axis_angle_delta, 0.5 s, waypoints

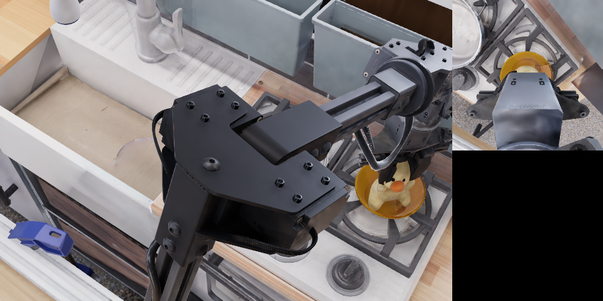R 355 -72 79, 1 -1 -100, 73 -69 1, 26. Camera -24 -111 602, 46 33 -83, 58 -81 0

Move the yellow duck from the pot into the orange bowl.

position: 0.0 0.0 -0.1; rotation: 0.21 0.98 0.01 0.1; gripper: 5.2
